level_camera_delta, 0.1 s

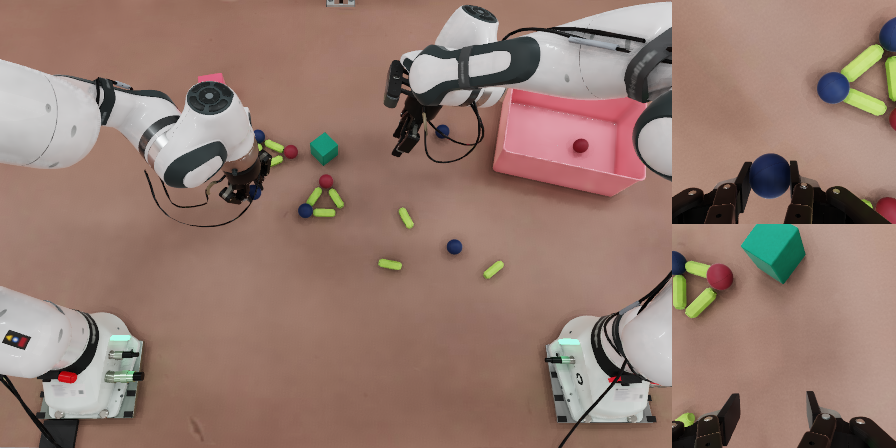R 141 959 573, -32 93 -20, 14 26 96, 59. L -190 946 443, 1 100 2, 64 -2 77, 35. Camera 1032, 0 93 36, 100 0 0

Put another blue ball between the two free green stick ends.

R517490500500490511501 L538497493498498502465
